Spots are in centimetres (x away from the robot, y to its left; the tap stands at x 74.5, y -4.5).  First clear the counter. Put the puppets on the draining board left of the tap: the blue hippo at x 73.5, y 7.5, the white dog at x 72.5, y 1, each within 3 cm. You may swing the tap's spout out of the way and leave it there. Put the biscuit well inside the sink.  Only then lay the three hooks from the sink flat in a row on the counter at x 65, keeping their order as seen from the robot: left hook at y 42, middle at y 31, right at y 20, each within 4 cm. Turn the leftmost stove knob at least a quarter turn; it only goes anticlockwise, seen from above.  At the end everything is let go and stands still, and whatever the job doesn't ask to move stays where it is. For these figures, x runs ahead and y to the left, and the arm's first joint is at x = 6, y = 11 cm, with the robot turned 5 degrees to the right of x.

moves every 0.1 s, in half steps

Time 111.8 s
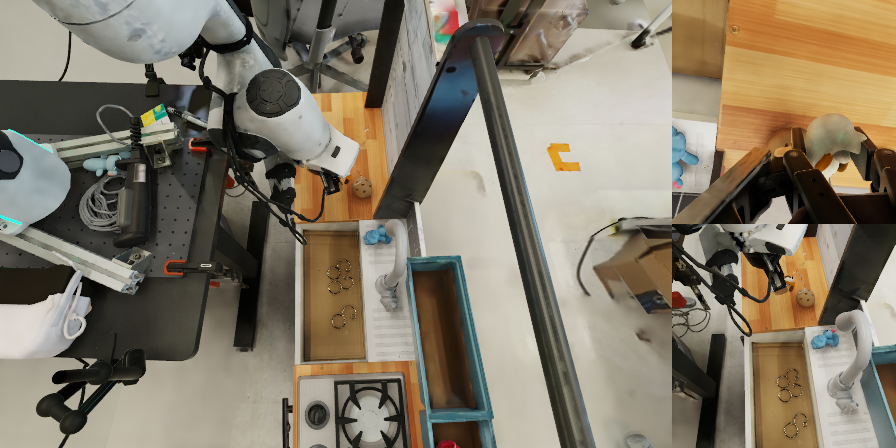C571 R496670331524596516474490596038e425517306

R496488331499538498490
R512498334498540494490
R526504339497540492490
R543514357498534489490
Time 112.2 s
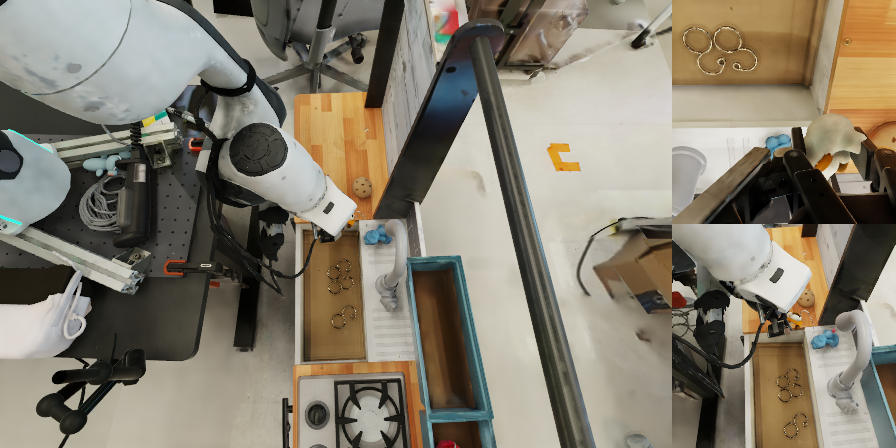C571 R499669304530595510492493599038e423517295

R559524374500530486490
R580536404499524481490
R593546427500522478490
R588562459501514484490
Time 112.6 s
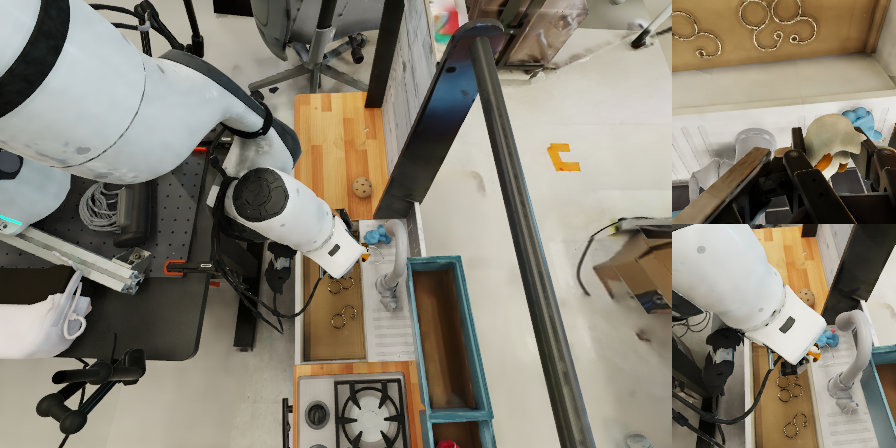C571 R508672288538592504503494600038e425524288

R579574480502508489490
R563570493503506493490
R551564497502506496490
R542552501
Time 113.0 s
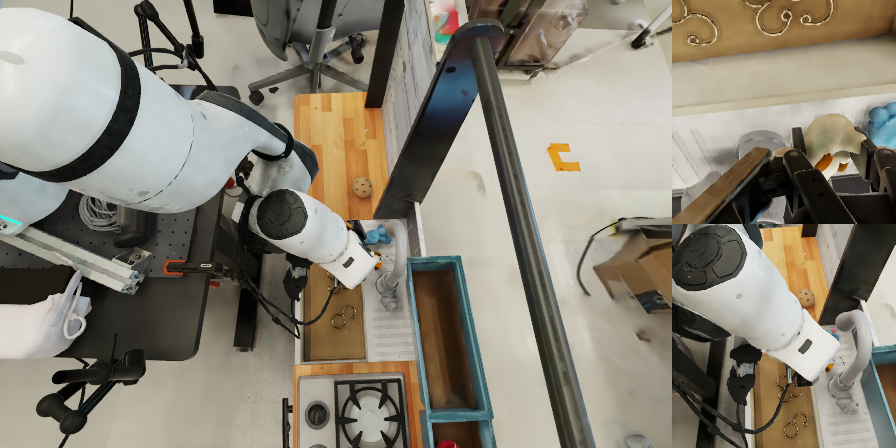C571 R515681287541591504504494600038e428535286

R536542502
R526528502
R517518500
R511510498
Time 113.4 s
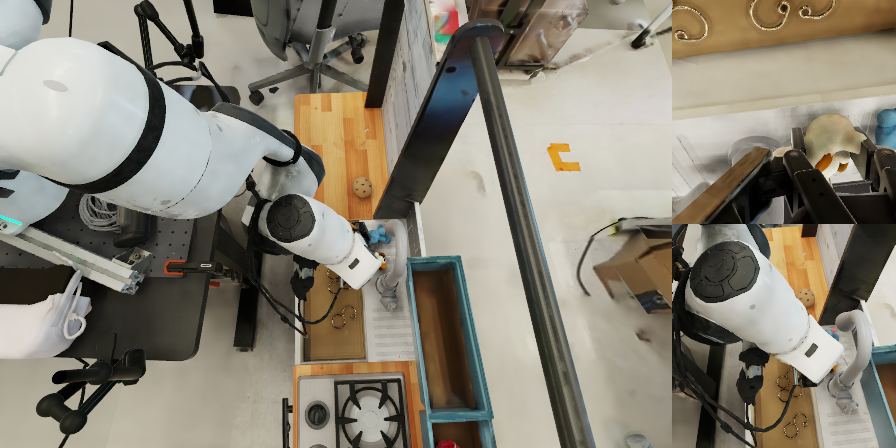C571 R518685287542591504505493600038e429540287

R508506497
R508506497500502500518
R504506499501502502518
R502506499499502503518
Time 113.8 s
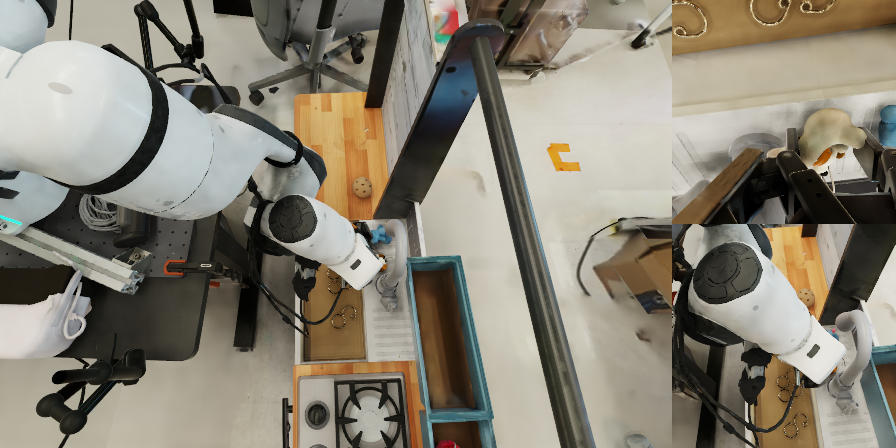C571 R519685287543590504505493600050e430541287

R500506500499500503511
hold
hold
hold
